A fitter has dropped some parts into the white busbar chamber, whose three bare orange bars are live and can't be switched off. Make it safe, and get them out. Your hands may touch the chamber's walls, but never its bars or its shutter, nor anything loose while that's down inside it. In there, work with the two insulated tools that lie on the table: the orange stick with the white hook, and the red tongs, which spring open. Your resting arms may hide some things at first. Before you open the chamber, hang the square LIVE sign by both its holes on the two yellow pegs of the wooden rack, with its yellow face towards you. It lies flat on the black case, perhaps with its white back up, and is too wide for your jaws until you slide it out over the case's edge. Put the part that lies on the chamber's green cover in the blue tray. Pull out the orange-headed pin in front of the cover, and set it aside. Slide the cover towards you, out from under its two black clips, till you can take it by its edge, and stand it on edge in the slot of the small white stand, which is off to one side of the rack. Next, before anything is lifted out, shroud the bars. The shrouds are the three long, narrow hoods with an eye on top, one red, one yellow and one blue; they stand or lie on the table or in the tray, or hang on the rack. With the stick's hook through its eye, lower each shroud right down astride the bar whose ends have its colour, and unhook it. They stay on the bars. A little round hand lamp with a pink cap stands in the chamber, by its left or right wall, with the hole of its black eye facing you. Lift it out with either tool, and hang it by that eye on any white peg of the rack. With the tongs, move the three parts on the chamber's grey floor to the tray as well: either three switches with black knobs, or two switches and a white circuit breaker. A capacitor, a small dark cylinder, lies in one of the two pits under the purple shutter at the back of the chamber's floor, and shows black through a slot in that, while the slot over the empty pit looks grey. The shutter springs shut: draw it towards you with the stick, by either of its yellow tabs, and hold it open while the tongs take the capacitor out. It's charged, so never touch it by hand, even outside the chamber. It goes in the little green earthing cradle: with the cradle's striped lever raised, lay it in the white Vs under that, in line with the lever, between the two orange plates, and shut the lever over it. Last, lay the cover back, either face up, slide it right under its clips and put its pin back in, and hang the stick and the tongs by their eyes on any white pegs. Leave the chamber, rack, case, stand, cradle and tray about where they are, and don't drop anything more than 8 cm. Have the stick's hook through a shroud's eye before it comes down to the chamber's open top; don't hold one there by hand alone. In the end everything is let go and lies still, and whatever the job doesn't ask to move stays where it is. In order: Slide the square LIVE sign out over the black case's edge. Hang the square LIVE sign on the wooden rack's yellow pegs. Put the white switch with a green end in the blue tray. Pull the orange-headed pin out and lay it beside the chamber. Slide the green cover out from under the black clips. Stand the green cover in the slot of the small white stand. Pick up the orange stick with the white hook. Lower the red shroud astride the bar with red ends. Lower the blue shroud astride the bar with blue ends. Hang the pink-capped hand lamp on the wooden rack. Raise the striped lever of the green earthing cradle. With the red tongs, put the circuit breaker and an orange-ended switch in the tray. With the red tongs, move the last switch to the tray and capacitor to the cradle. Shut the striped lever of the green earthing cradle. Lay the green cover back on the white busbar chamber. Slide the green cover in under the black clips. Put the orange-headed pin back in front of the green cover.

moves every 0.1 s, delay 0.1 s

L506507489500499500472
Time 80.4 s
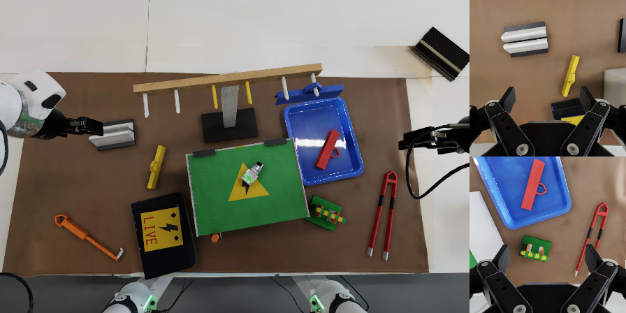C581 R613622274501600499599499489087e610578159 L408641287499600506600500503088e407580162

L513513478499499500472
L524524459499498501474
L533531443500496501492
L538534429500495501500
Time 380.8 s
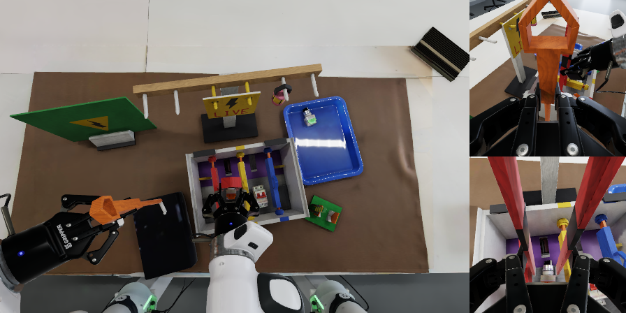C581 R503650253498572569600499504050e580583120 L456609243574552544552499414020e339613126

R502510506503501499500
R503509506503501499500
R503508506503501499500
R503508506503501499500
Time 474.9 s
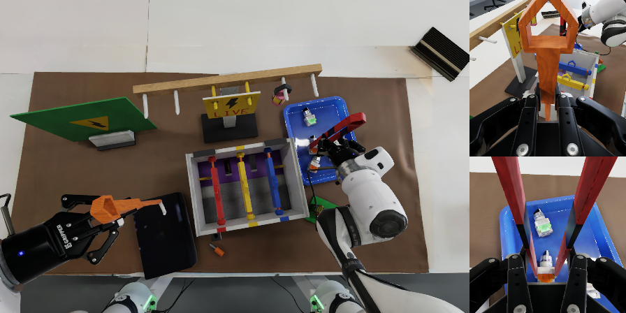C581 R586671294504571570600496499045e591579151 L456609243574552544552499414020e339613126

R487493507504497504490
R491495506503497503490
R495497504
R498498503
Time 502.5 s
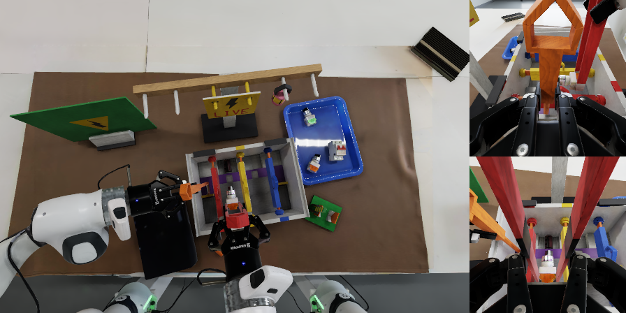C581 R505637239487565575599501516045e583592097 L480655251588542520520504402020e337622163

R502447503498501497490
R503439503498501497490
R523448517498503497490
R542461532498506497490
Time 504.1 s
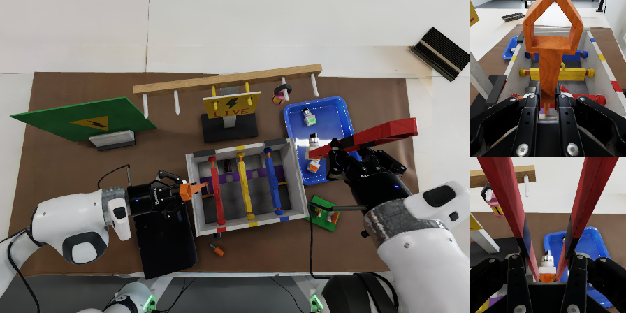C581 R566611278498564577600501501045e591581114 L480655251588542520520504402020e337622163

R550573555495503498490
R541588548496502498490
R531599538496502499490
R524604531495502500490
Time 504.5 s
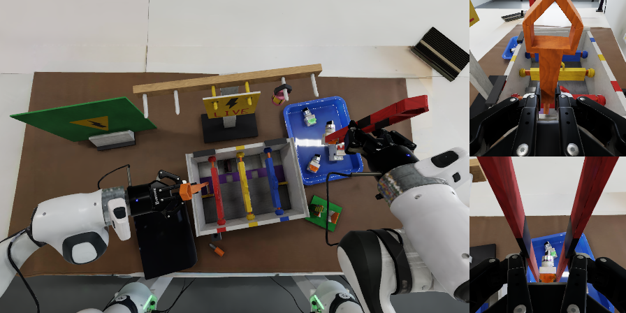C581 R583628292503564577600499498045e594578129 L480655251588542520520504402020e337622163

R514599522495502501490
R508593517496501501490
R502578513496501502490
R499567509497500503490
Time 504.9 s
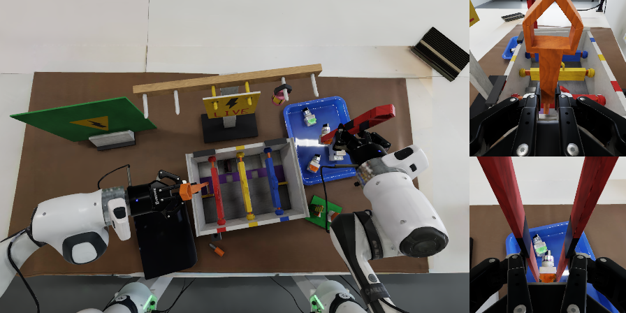C581 R587649296506565576600497495045e593577140 L480655251588542520520504402020e337622163

R497551507497500504490
R496540506498499504490
R495529506498499505490
R494523506498499505490
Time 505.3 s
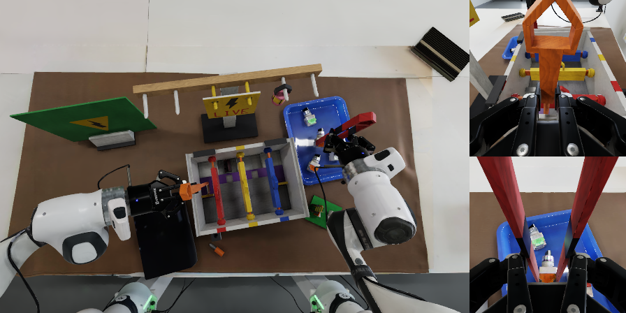C581 R588663296507566575600495495045e590578148 L480655251588542520520504402020e337622163

R494515505499499505490
R493509505499499505490
R493505505500499505490
R493504505500499505490
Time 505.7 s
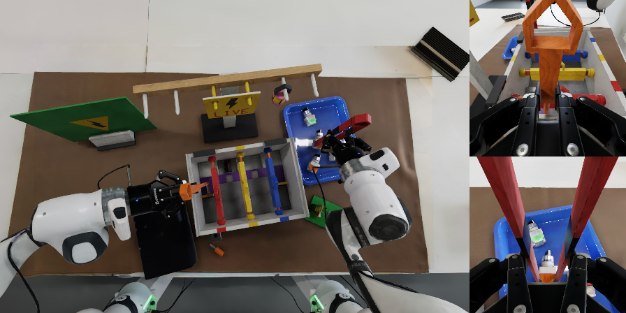C581 R589667296508567574600495495045e589579150 L480655251588542520520504402020e337622163

R494504505500499505490
R494504505500499505490
R495503504499499505490
R495502504499498504490
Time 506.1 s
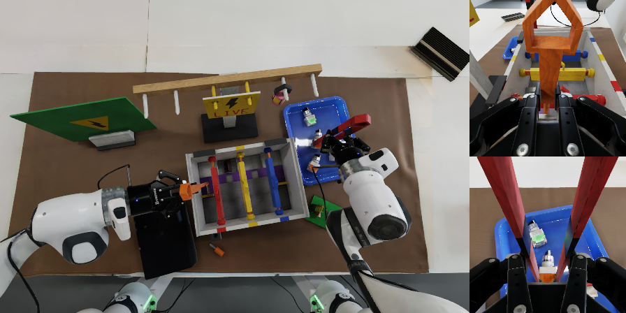C581 R588668297507566574600496494045e589579151 L480655251588542520520504402020e337622163

R495500504499498503490
R496499504
R498499503
hold
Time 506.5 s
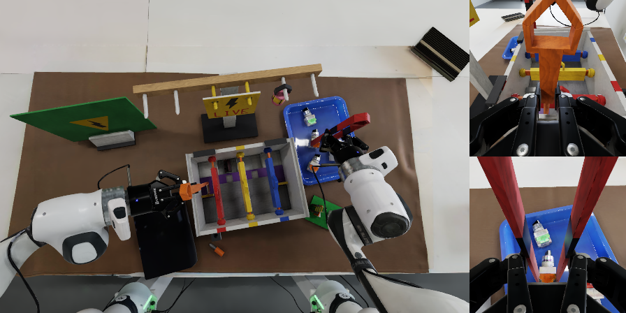C581 R587668298503567574600500496045e592579152 L480655251588542520520504402020e337622163

hold
R501500498
R501500498
R501500498
R501500498
R501500498
R501500498
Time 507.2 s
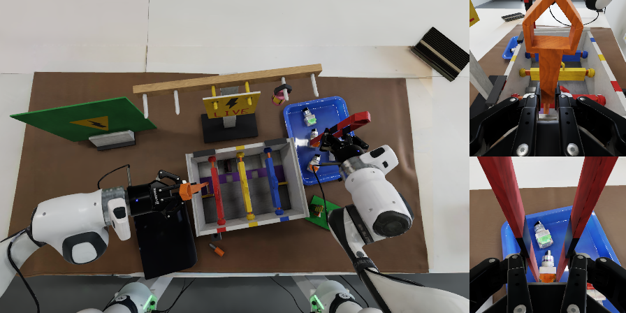C581 R587668298503567574600501496045e594578153 L479655251588542520521504402020e337622163

hold
R502499499
R502499499
R502499499
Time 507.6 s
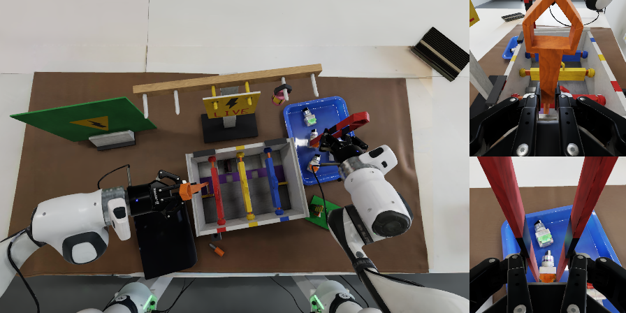C581 R586668298503568574600500496045e594578153 L479655251588542520521504402020e337622163

R502499499
R502499499
R502502499
R502504499
R501507499
R502510499
R502511499
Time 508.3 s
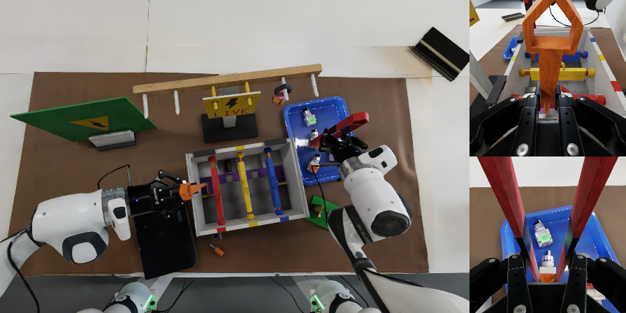C581 R586669298503568574600499497045e593579153 L479655251588542520521504402020e337622163

R503510500
R502509500
R501508501
R501505501502501502490
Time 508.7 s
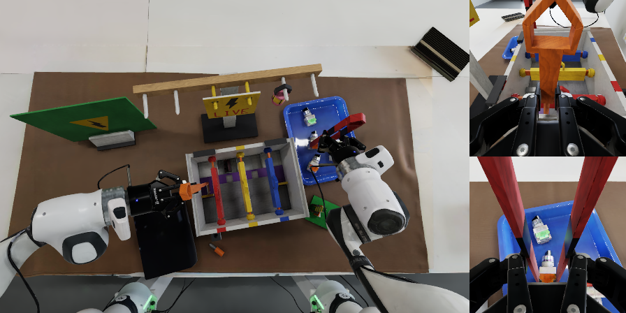C581 R587672298504568573600498497045e592579154 L479655251588542520521504402020e337622163

R500500500500500500490
R500500500
hold
hold
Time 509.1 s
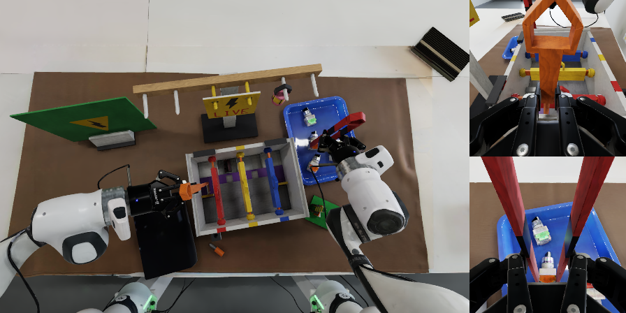C581 R587672298504568573600497497045e591579154 L479655251588542520521504402020e337622163

hold
R500500501500500500514
hold
hold
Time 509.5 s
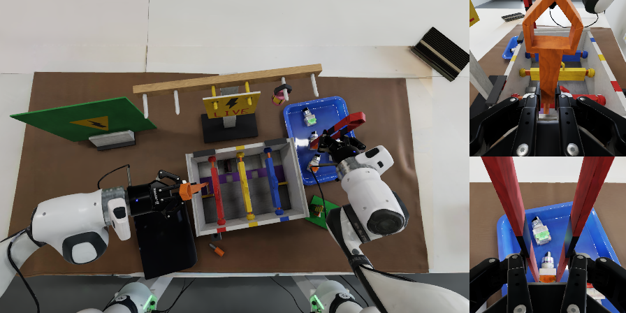C581 R587672298504568573600497497048e591579154 L479655251588542520521504402020e337622163

hold
R499499501501500501490
R499499501501500501491
R499499501501500501491
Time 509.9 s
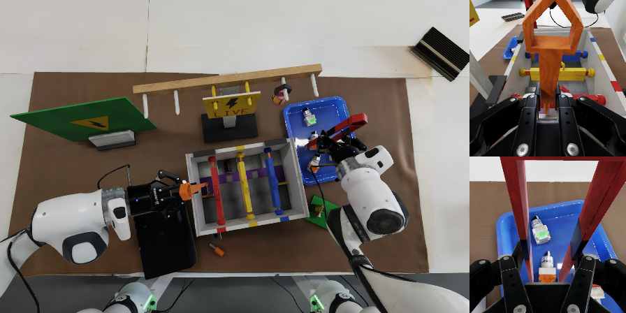C581 R587672298504568573600497497054e591579154 L479655251588542520521504402020e337622163

hold
hold
hold
hold
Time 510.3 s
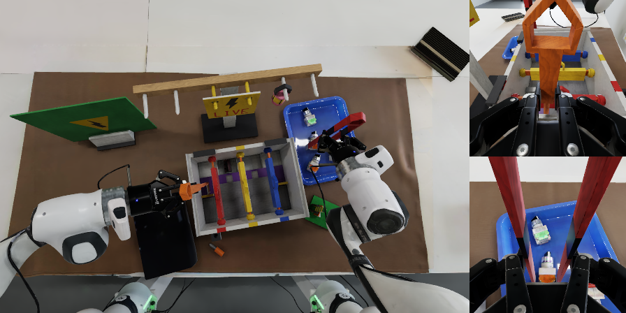C581 R587672298504568573600497497050e591579155 L479655251588542520521504402020e337622163

hold
hold
hold
hold
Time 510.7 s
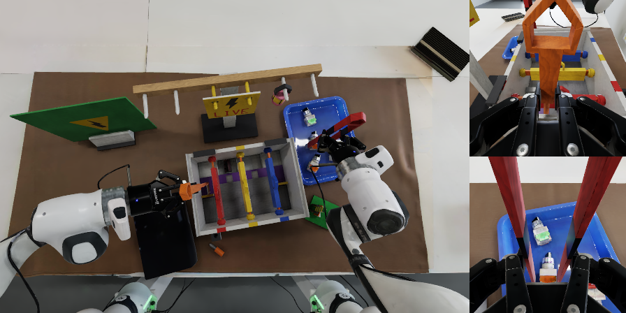C581 R587672298504568573600498497050e591579155 L479655251588542520521504402020e337622163

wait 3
R500489500
R500478500
R499466499
R498461499
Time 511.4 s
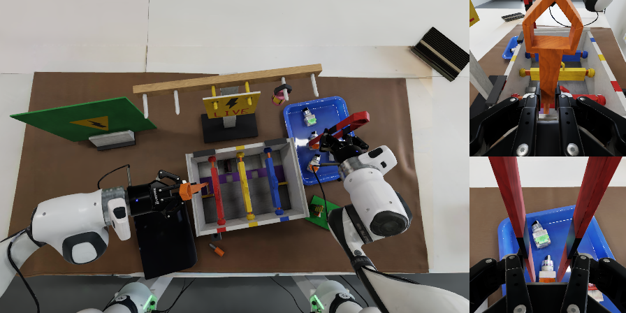C581 R588666298504566575600498496050e593578152 L479655251588542520521504402020e337622163

R495455497497499499500
R494453494496498499500
R486446486495498499500
R478441478495497499500
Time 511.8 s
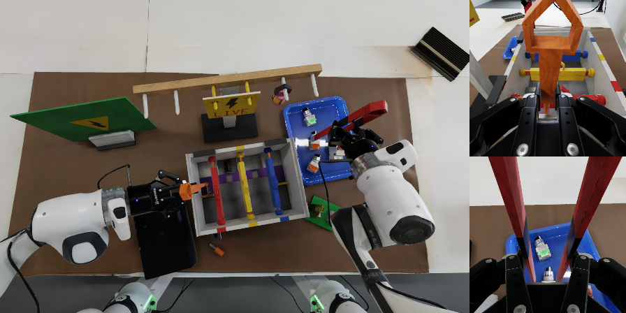C581 R586650300504564577600499496050e596577144 L479655251588542520521504402020e337622163

R472437470495497499500
R470437466495497499500
R468441464494496499500
R467445465493496499500
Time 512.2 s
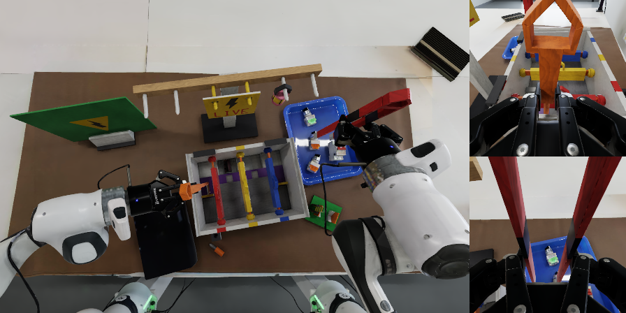C581 R576621293503562578600499497050e594578129 L479655251588542520521504402020e337622163

R460457463493494499500
R452466461493493500500
R443486456493492500500
R436501452493492500500
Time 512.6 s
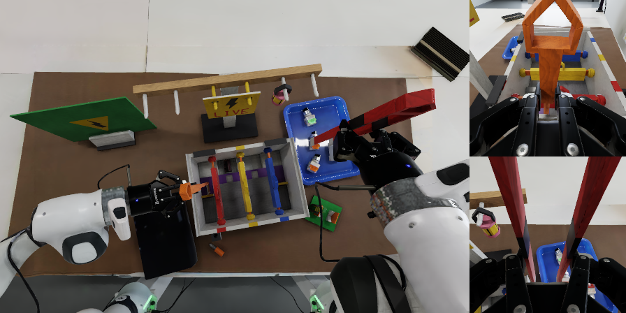C581 R564603283502561579600498500050e593580119 L479655251588542520521504402020e337622163

R432520449493493500500
R432532447493494501500
R434539447493494501500
R438543447493495501500
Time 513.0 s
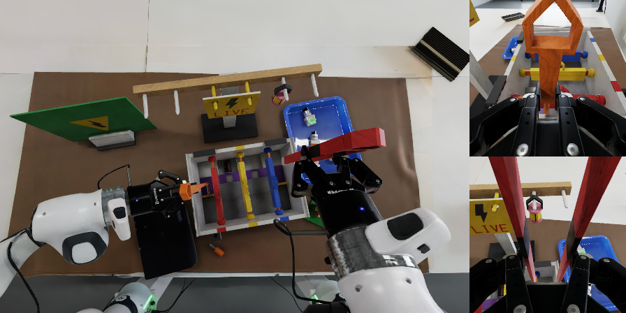C581 R538601266496560580600497508050e591583110 L480655251588542520521504402020e337622163

R440543447494495500500
R441541447494495500500
R443540448494496500500
R446539450494496500500
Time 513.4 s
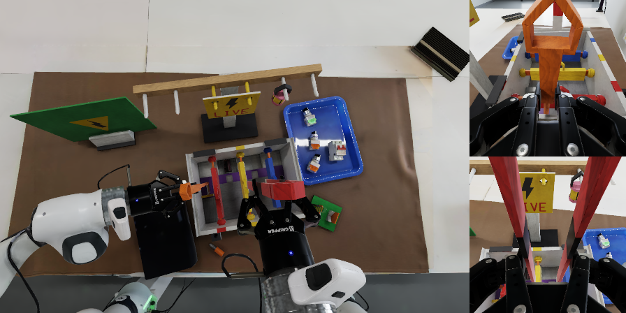C581 R516608251491560579599498513050e589586104 L480655251588542520521504402020e337622163

R463544462495497500495
R478549474495498499495
R495550487495499500495
R505548495495500500500
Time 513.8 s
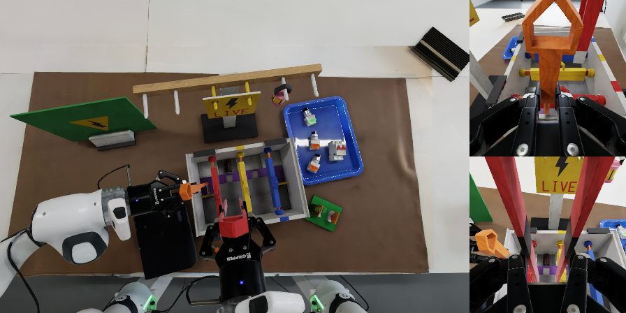C581 R503619241489561578599497516045e587588100 L480655251588542520521504402020e337622163

R510541500496500500500
R510535501496501500500
R508528501497501500500
R507523500497501501500
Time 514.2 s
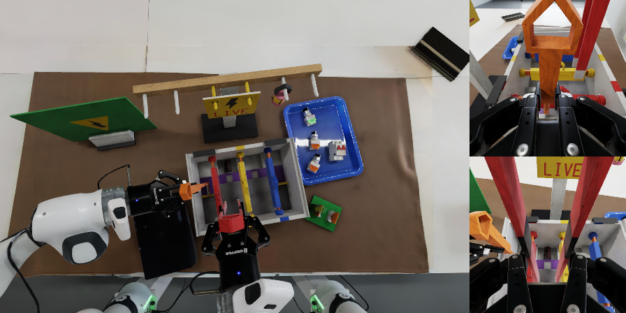C581 R503628241489562578599497516045e586589100 L480655251588542520521504402020e337622163

R507517500497500500500
R507512499497500500500
R507509499497500500500
R506508499
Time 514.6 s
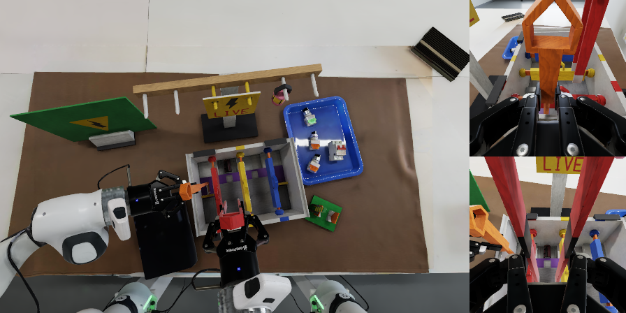C581 R504631241489562578599498516045e585589100 L480655251588542520521504402020e337622163

R506508499
R507508499497500500500
R506507499
R505505499
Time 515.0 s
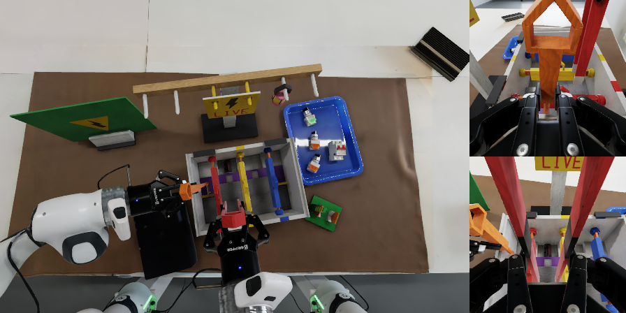C581 R504632241489563577599499515045e585589100 L480655251588542520521504402020e337622163

R504502499
R503499499
R502498499
R501498500
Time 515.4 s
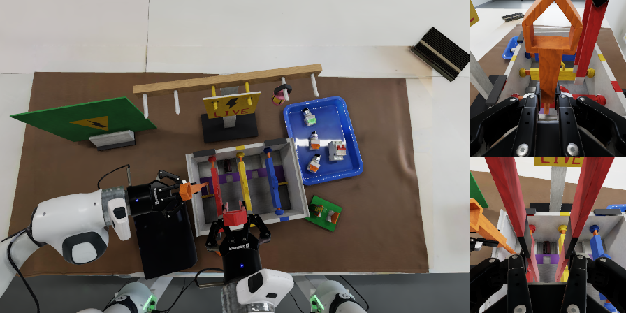C581 R505633241489564576599498516045e585589100 L480655251588542520521504402020e337622163

hold
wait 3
R498501510
R497501520
R494501531
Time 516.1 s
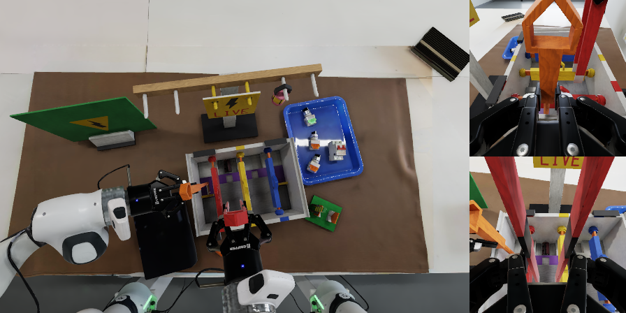C581 R506632241489564576599498516045e584590100 L480655251588542520521504402020e337622163

R489501539499500501500
R483501544
R479501546498498502500
R477500548497497503500
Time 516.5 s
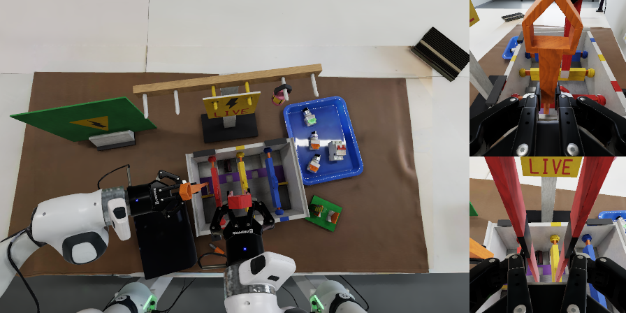C581 R508633250493562578599496512045e579590104 L480655251588542520521504402020e337622163

R476499548497497503500
R476497547497497504500
R476496547497497505500
R477497541497497505500
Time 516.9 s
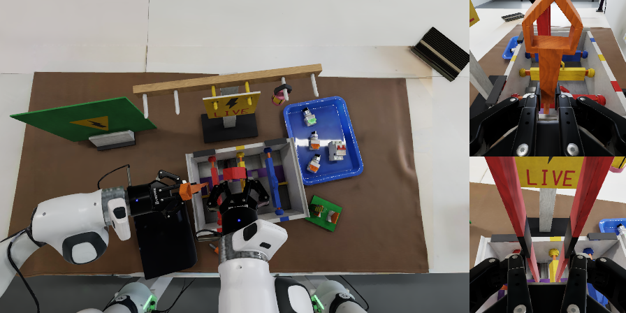C581 R505635264495563577599494512045e573588116 L480655251588542520521504402020e337622163

R478498536498497506500
R479499526498497506500
R481500517499497507500
R483502509499498507500
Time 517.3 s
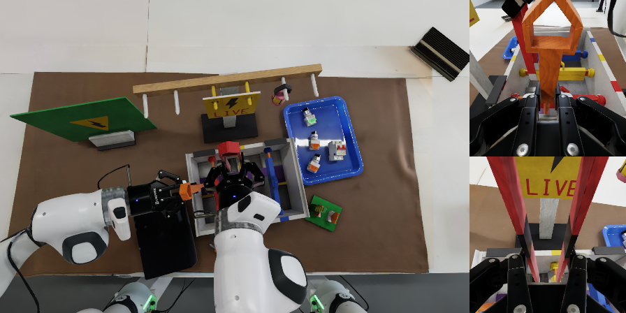C581 R504637272495564577599493512045e571587125 L480655251588542520521504402020e337622163

R484506504499498506500
R486511503498498506500
R488515503498499506500
R490520503497500506500
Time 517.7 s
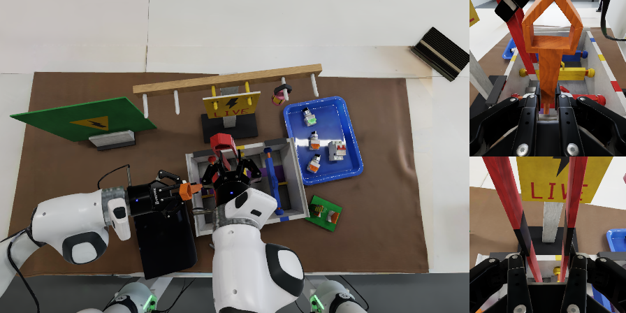C581 R502638274493563578599494514045e569587127 L480655251588542520521504402020e337622163

R492525503497500505500
R492528502497500505500
R492529501497500505500
R492528501497500505500
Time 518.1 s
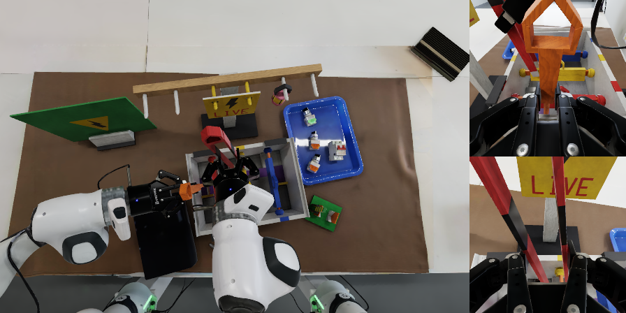C581 R502645275494564577599493514045e567588129 L480655251588542520521504402020e337622163

R490523501499499506500
R486513502500499507500
R484507503501499507500
R482503502502499507500
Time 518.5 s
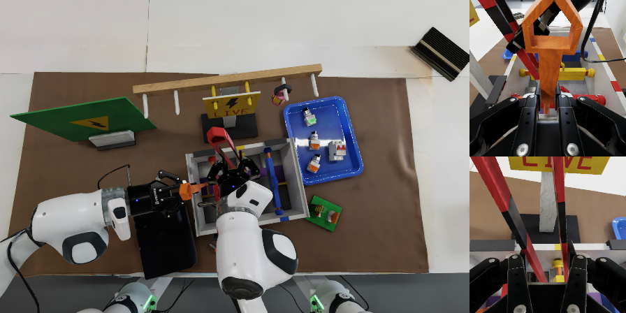C581 R504654275495566575599493513045e566589131 L480655251588542520521504402020e337622163

R481499501502499507500
R481497500503499507500
R480496499503499507500
R480493499503499507500
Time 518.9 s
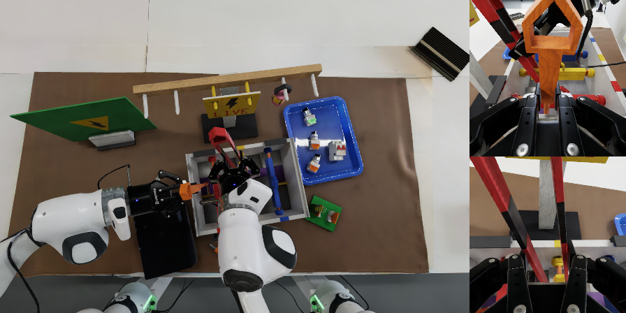C581 R505658276495567574599493513045e565589132 L480655251588542520521504402020e337622163

R479491499503499507500
R478488499503499507500
R478487499503499507500
R478486499503499507500
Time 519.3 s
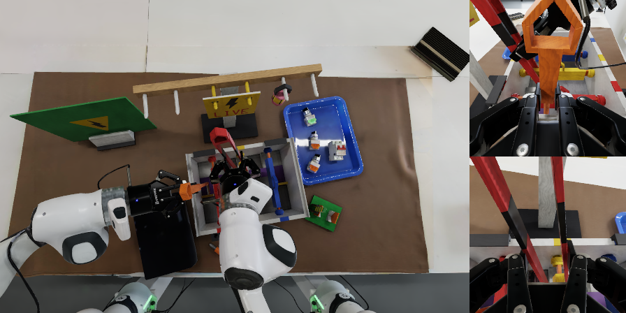C581 R505660276495567574599493513045e565589132 L480655251588542520521504402020e337622163

R478486499503499507500
R479486499503499507500
R482487499502499506500
R483488498502499506500
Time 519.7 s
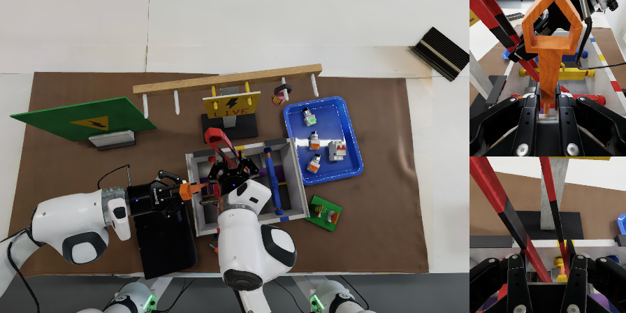C581 R504659276494565575599494513045e565589133 L480655251588542520521504402020e337622163

R483488498501499505500
R487489499501499505500
R492491499501499505500
R496492499501499505500
R500493500501499505500
R503493500501499505500
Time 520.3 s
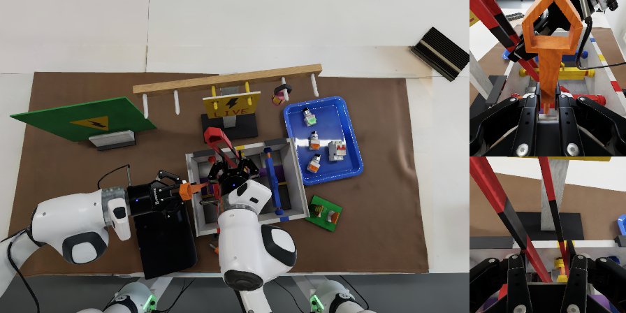C581 R504659277493565576599495513045e565589133 L480655251588542520521504402020e337622163

R506494499500499504500
R508495499500500504500
R510495498499500503500
R512496498
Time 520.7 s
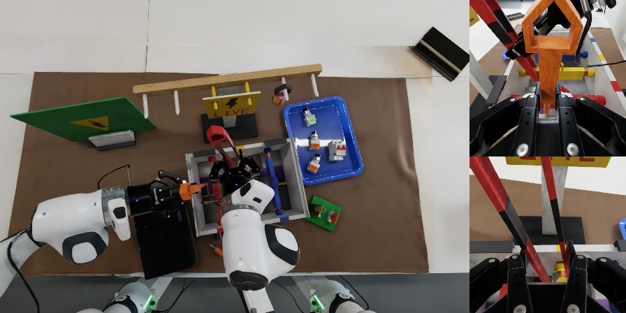C581 R504658277491563577599497514045e565589133 L480655251588542520521504402020e337622163

R514497497
R515498497497500501500
R515499497497500501500
R516500497497499501500
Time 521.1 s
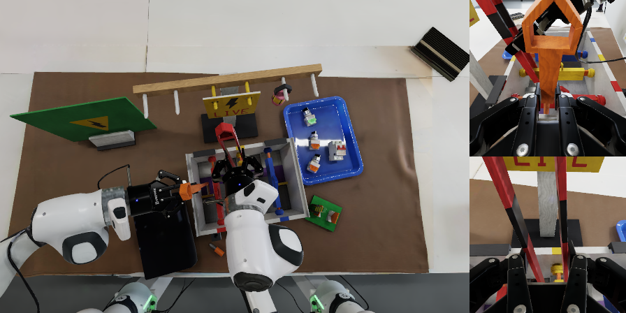C581 R506656278491562578599497514045e565589132 L480655251588542520521504402020e337622163

R516501497497499501500
R516502497496499501500
R515502497496499501500
R512503497496499501500
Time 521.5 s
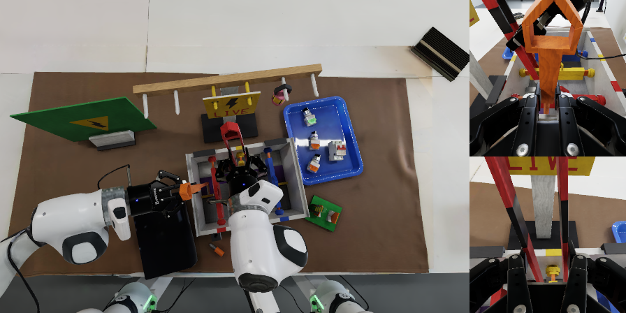C581 R509655278492561579599498513045e566588131 L480655251588542520521504402020e337622163

R510504496496498501500
R509505496495498501500
R508505496495498501500
R508505496495498501500
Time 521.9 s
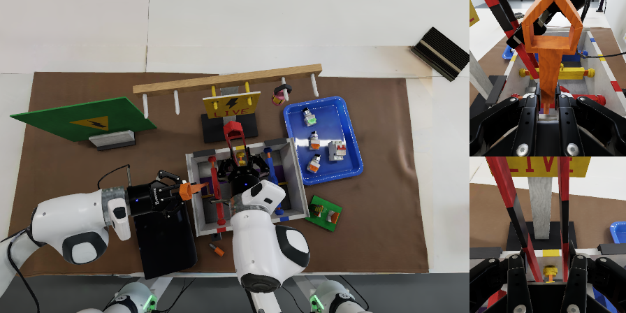C581 R509654279492561579599498512045e567588131 L480655251588542520521504402020e337622163

R507505496495498501500
R506505496495498501500
R504505497496498501500
R502504498497499501500
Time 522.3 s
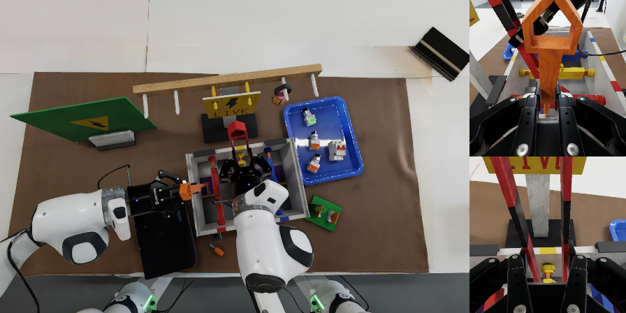C581 R511655278490563577599498514045e569587132 L480655251588542520521504402020e337622163

R501502499
hold
hold
hold
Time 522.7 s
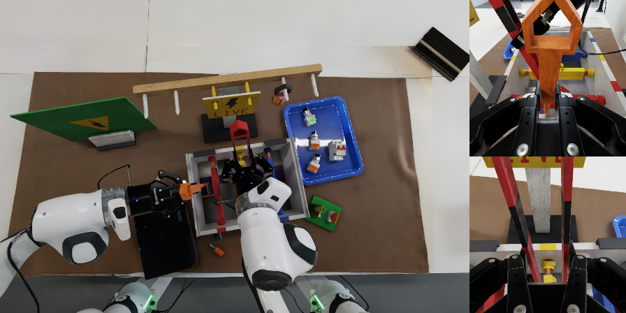C581 R511656277488565575599500515045e572585133 L480655251588542520521504402020e337622163

hold
R501498502
R501498502
R501498502
R501498502
R499497502
R496497502
R495495501
R493494501
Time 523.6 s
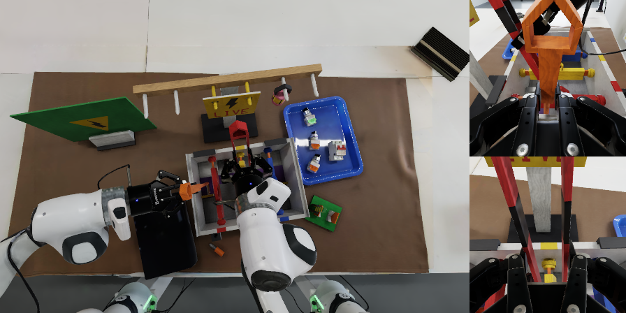C581 R511656277488565575599500515045e572585133 L480655251588542520521504402020e337622163

R495491501
R496489501
R498488501
R499487501
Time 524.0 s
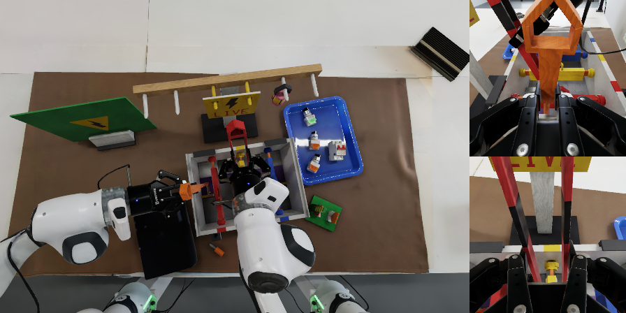C581 R509654277489565575599500515045e572585133 L480655251588542520521504402020e337622163

R500486501
R500486501
R500486501
R500487501
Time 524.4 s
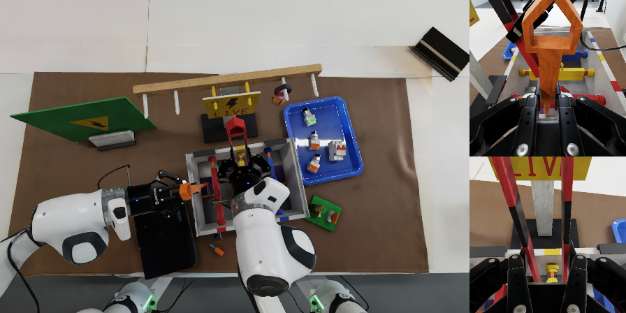C581 R509651277489564576599500514045e572585133 L480655251588542520521504402020e337622163

R500487501
R500487500
R500487500
R500488500
